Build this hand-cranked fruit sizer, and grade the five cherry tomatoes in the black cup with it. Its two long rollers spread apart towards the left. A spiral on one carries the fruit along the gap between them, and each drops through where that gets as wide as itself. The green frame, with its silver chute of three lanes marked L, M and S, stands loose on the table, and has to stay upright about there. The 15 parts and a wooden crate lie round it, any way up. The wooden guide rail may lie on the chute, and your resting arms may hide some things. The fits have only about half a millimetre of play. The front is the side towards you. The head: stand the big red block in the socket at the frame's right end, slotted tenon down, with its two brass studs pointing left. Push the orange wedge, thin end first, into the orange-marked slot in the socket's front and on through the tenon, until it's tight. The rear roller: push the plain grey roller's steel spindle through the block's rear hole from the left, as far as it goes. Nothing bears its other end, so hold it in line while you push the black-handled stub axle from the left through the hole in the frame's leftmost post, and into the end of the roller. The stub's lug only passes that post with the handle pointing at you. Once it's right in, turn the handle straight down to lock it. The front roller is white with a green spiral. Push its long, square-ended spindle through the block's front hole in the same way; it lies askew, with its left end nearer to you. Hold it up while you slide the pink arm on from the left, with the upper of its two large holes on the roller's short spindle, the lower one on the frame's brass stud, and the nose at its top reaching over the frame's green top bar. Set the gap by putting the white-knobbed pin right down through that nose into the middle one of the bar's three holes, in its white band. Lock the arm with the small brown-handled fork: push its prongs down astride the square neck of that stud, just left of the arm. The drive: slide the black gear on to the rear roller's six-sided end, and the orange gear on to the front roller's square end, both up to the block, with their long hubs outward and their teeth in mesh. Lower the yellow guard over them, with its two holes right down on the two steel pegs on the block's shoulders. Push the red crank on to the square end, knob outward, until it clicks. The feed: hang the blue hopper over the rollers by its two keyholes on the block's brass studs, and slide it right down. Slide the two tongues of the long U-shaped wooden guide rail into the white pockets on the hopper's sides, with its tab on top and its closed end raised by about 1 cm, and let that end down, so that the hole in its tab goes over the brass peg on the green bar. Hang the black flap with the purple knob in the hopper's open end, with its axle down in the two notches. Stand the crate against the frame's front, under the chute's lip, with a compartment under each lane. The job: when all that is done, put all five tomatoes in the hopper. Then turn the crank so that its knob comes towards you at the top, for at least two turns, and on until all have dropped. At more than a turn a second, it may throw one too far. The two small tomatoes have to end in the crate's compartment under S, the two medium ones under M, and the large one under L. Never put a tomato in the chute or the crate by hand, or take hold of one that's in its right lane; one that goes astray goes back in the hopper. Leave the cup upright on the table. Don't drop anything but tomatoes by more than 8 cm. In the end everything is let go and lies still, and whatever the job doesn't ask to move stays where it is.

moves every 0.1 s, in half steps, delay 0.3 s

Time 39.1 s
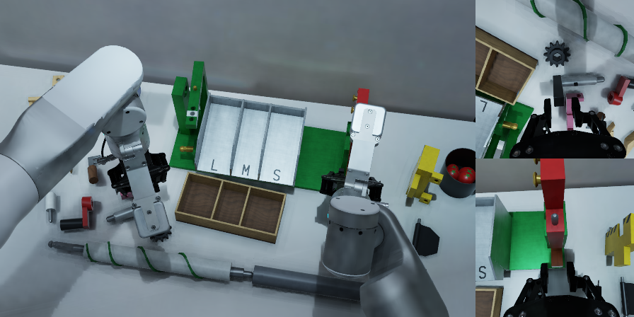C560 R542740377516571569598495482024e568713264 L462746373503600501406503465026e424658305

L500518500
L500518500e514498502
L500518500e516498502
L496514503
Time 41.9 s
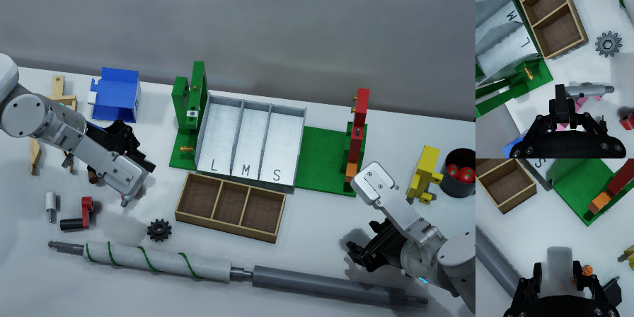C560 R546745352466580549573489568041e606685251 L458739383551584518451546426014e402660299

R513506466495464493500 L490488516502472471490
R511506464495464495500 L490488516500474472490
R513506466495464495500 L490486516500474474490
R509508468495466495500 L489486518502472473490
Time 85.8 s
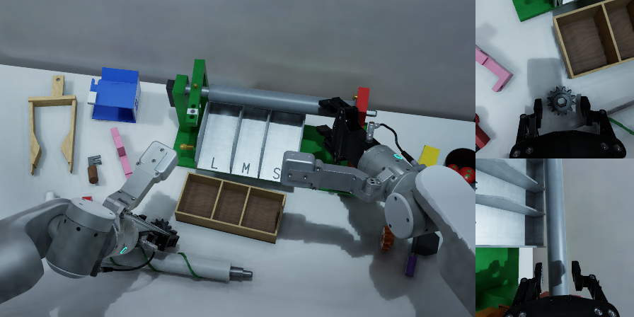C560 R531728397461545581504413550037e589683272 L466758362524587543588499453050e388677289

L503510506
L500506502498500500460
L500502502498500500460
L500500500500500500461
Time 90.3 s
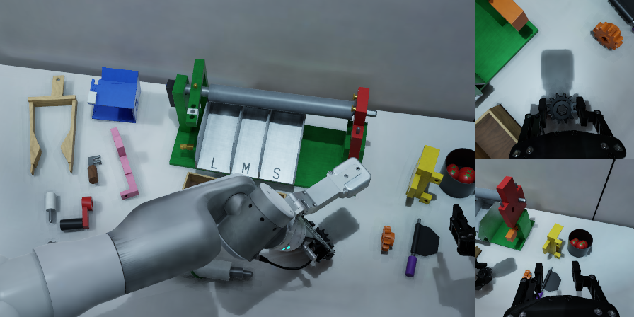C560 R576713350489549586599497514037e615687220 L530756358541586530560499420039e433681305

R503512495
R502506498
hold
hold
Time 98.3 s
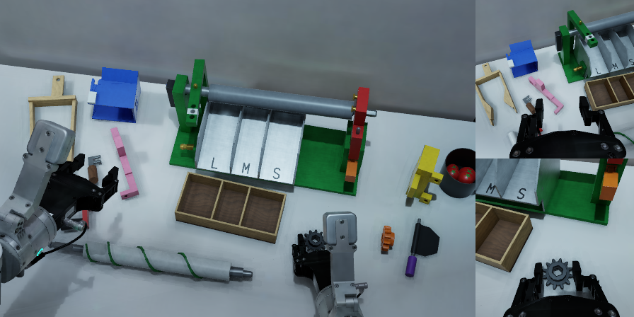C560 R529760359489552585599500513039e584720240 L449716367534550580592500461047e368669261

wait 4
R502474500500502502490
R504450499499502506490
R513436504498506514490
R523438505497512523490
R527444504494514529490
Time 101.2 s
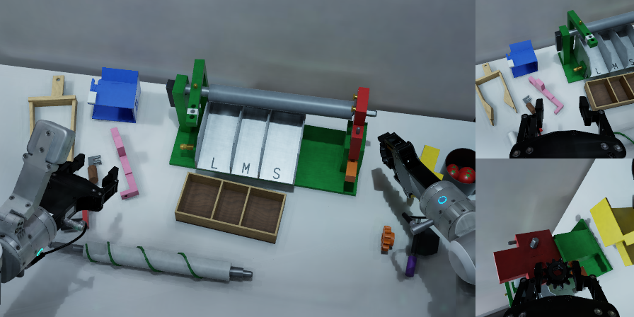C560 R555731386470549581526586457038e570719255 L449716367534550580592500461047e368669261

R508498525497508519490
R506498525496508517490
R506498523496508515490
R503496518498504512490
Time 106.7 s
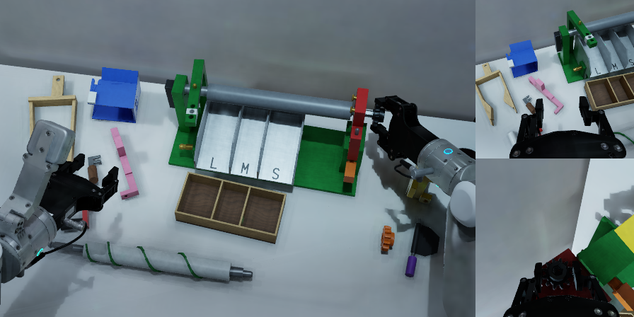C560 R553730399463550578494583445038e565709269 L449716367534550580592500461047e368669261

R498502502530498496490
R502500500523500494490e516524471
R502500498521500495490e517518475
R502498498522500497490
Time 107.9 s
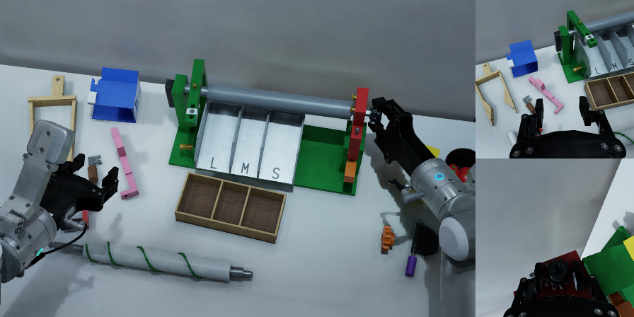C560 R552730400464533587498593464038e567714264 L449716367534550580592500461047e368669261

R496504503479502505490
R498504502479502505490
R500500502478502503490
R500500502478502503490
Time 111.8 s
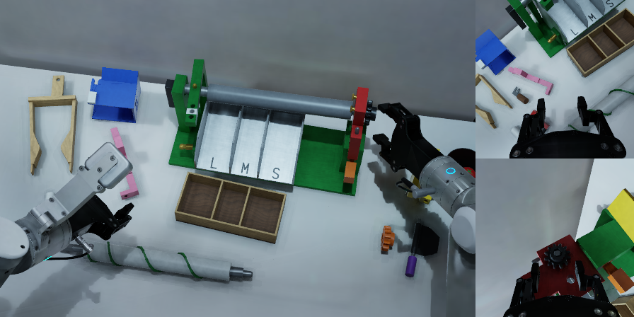C560 R552727393464543583496588453046e567716261 L455726360537569562570523432042e371669267

R504502499 L518522485494524525500
L518522483494526527500
L518524483494526527500
L518522485494524527500
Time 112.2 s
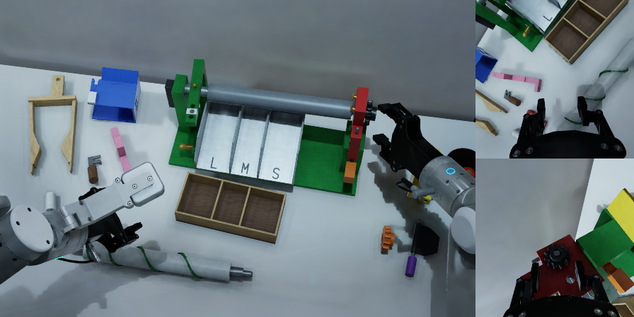C560 R553727393464543583496588453046e567716261 L458731356534579551550530419042e374669274

L518524483492526527500
L518522483492526527500
L514522486494524527500
L516524485494526527500
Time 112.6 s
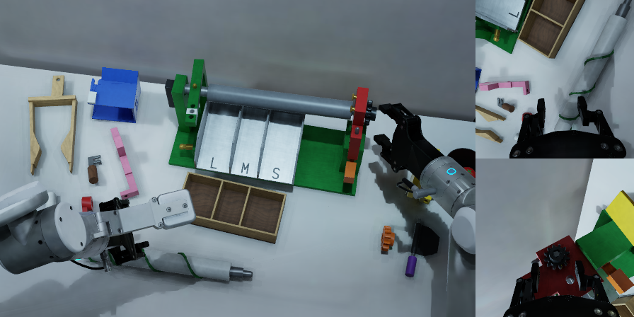C560 R553727393464543583496588453046e567716261 L462737351525589539524533409042e381665282

L516524485494526527500
L516524487494524525500
L515524490495522521500
L508516497498514514500
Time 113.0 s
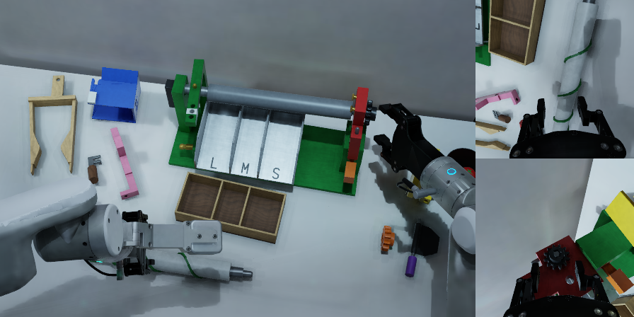C560 R553727393464543583496588453046e567716261 L465742348515594531504531405042e388661289

L502516502499506508500e522484513
L503516506e518490510
L501516506500502502500
L501514504500502502500
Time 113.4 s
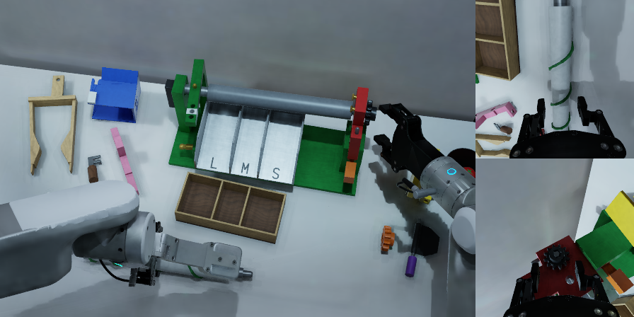C560 R553727393464543583496588453046e567716261 L468747346507596527488527405042e396657295

L501516504499502504500
L503516504
L502516502500504502500
L500510502
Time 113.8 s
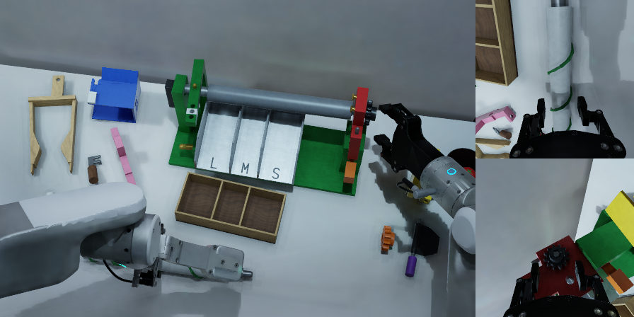C560 R553727393464543583496588453046e567716261 L468750347505596526486527405042e398657296

L500504502
hold
hold
hold
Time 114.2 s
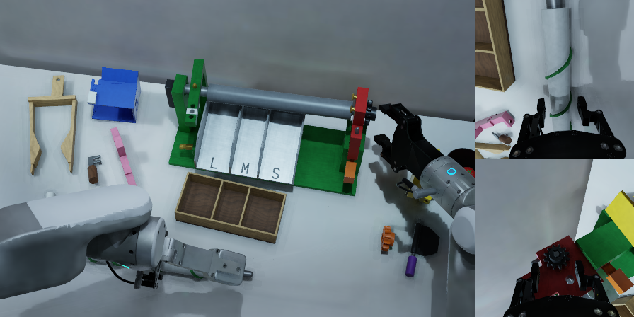C560 R553727393464543583496588453046e567716261 L468752347505596526485527405042e399657297

L499512504498498502500
L499522508
L501526506
L501520504
L501516504
L501516504
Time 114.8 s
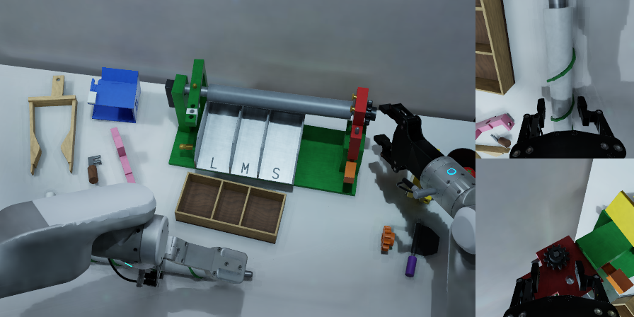C560 R553727393464543583496588453046e567716261 L468755348504597526485526405042e401658298

L501516504
L500516502
L500512502
L500506502500500500460
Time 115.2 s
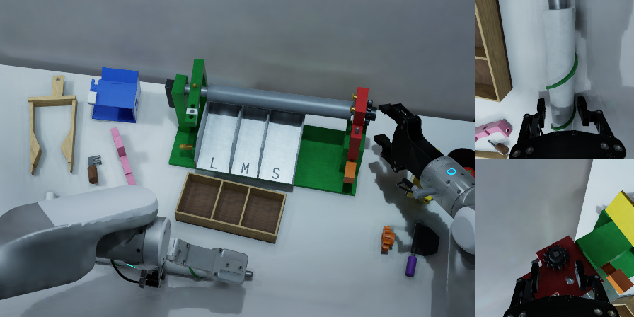C560 R553727393464543583496588453046e567716261 L468758349504597526485526405042e402660299

L500502502500500500460
L500500500500500500469e504490501
L500500500500500500469e504490501
L498500500500502500468
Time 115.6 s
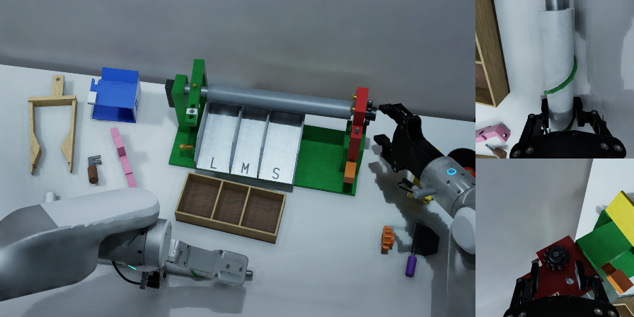C560 R553727393464543583496588453046e567716261 L469760349504597525485526405032e402661299

hold
hold
hold
hold
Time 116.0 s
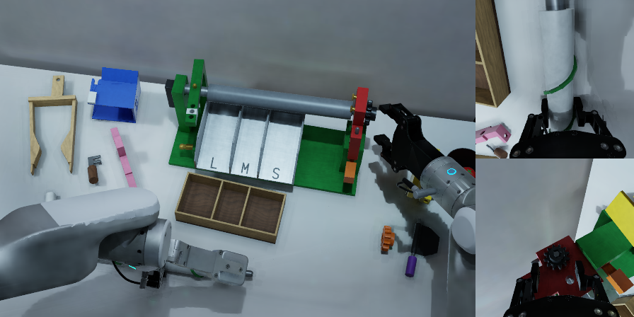C560 R553727393464543583496588453046e567716261 L469760349504597526485526405032e403660299

hold
hold
R495486481510500488500 L495476505502498500490
R490472463519500477500 L488450512504496499490
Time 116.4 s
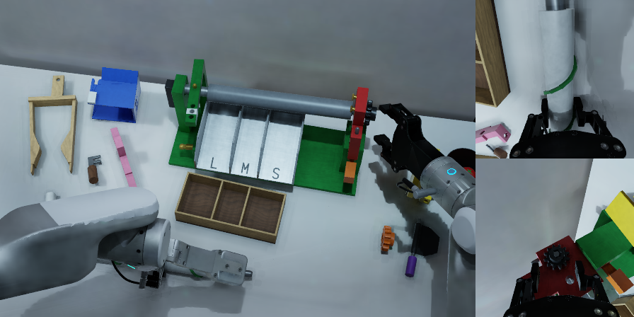C560 R553727393464543583496588453046e567717260 L468760349504597525485526405032e402660299

R485474456521500475500 L474440532510490499490
R486478460519502477500 L462448546514486496490
R487482468513500482500 L464460542514486496490
R487484470512500484500 L460464542514486496490
R492480471513502482500 L456466545516486496490
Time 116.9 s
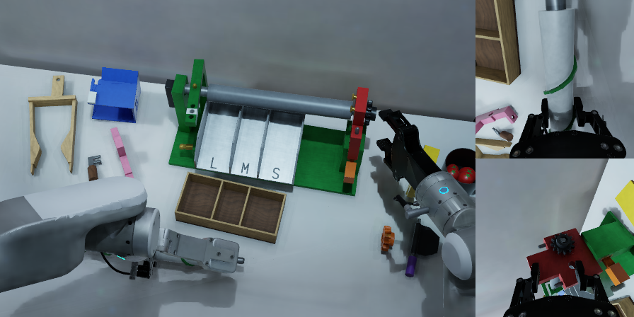C560 R552721386471537588509593464046e569721253 L464753352503596529489529405032e399657297

R487482470515500482500 L449464550518482497490
R491488479510500488500 L469474535512488498490
R491490479508500489500 L468474531510490497490
R490482475512500484500 L455468537514488498490
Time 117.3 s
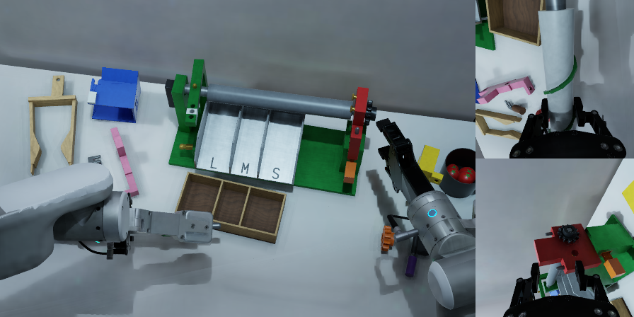C560 R550717380477531592522594474046e570725245 L453746361501592539502539408032e393656293

R487480470513500482500 L442462545516484498490
R491490479508500489500 L464472532512488498490
R487492480508500489500 L462472530512488498490
R486488476514500484500 L450468532514486498490
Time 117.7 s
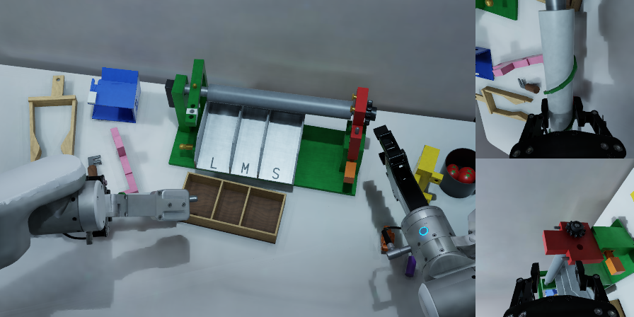C560 R549714376481526594531593480046e571726240 L446743366499590544508544411032e389656290

R480488473515500482500 L437462536514484500490e479490479
R487496480508500489500 L461470526510490501490e488488488
R481498481508500489500 L461468526512488498490
R476498477511500482500 L450464528514486496490
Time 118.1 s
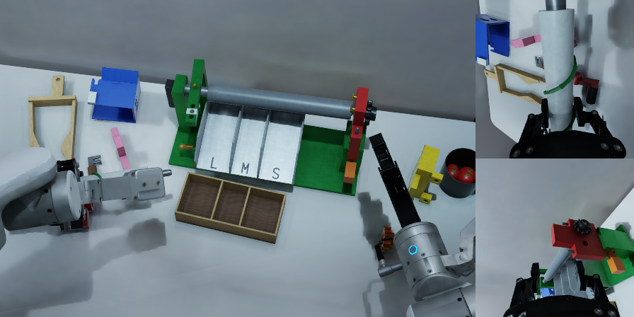C560 R547711371484519597542590489046e573728235 L434737372494585552518552416032e384656286

R468500472513500482500 L438456531516484496490
R479502483508500489500 L463468524512490498490
R472504476512500486500 L470460527515488492490
R465498467519500477500 L467448533518484485490
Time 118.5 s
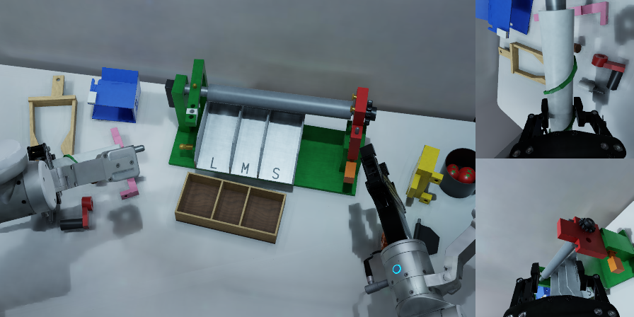C560 R544710367487514598550587494046e573728231 L426733376491582556525557421032e381656283

R466506473510498484500 L472460526512488488490
R468504474511500482500 L515470520508496483490
R463498467521502475500 L549472517506500471490
R454506464517498477500 L567474514506504471490
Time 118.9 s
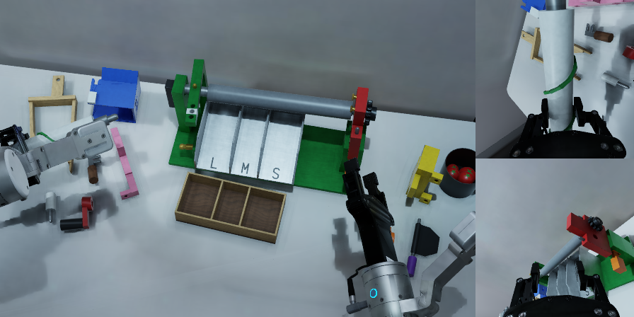C560 R539710362489506599560580502046e574729225 L419726381490577563535562430032e378657279

R461508467513498480500 L570484508502506475490
R466502473513500482500 L573488503500508476490
R466504473513500482500e491504481 L575488501499508478490
R468504474513500482500 L573488499499508478490
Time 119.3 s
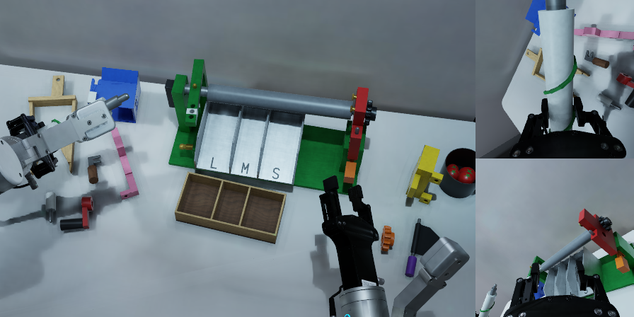C560 R532710356490495599572569510046e574729221 L428723383504576564546556431032e378658279

R468506474514500484500 L578490496499510478490
R477504483508500489500 L549490501500506486490
R477506483506500489500 L550490499500508486490
R472502478512500484500 L564486495497508480490
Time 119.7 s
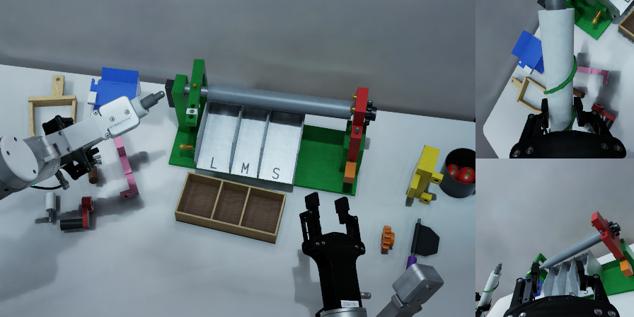C560 R526709351490486598581556517046e573730218 L444722381520576562550546427032e379660281

R468504474513500482500 L577486489496510476490
R480506485506500489500 L548486497500506486490
R480504491507500491500 L547486493498506486490
R474500490510500486500 L563482489495508481490
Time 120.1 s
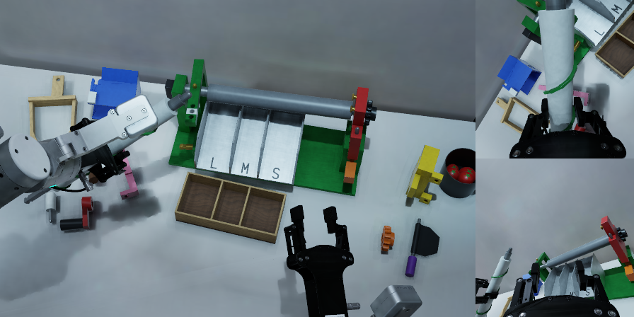C560 R522709347488479597586546520046e573730216 L455721380533574558551538423032e381661283

R468502489512500484500 L577478485496510476490
R479500495507500491500 L546484493500506484490
R483496511503500495500 L545484491498506484490
R483490523503500495500 L562480485495510481490
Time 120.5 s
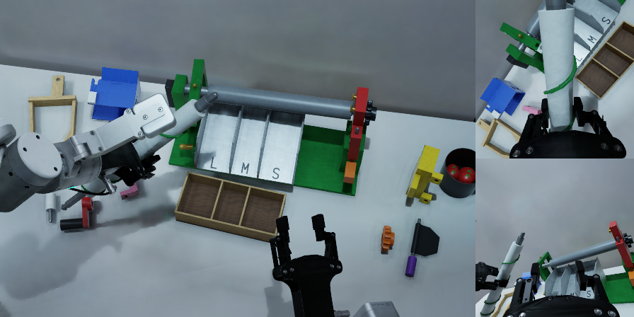C560 R517709344487474595590536523046e572730216 L467720377545571554551529419032e382662284

R482488529505500495500 L576476481496512476490
R489492520 L545482491498506484490
R493494507 L543480490496506484490
R494496501 L558472483495508479490
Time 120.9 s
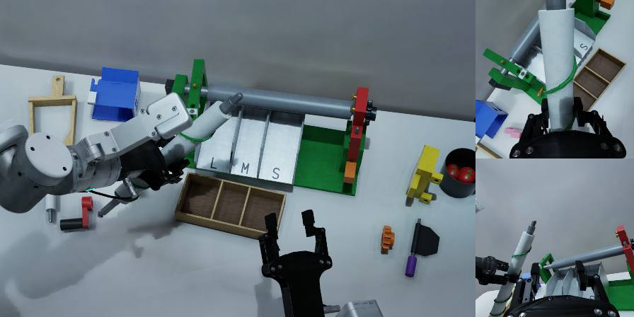C560 R514708347486471595592531523046e570731219 L480717373559565548549519415032e384664286

R496498501 L568470480496510476490e511524508
R496498501 L564468478494508475490e509526507
R496498501 L563462474492508471490
L553464478494508477490
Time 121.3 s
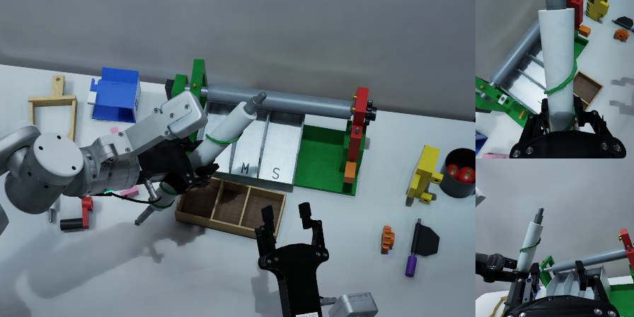C560 R513708348486470594592530524046e569731221 L488714370567560543546510412032e386665288

L551464478494508477490
L553462478494508475490
L550464480494508477490
L529476490498504486490
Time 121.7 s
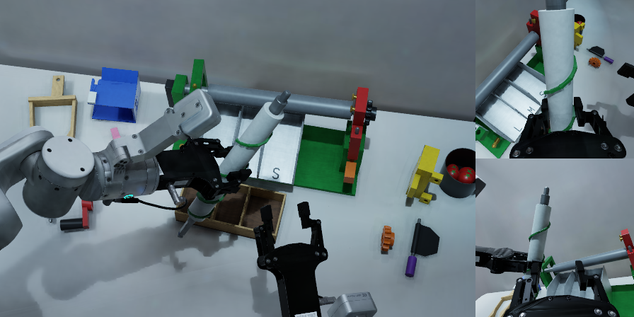C560 R513708348485470594592530524046e569731221 L500709365579550535542498409032e388669289

L523478493498504488490
L525476490498504486490
L527476490498504486490
L521480493499504490490
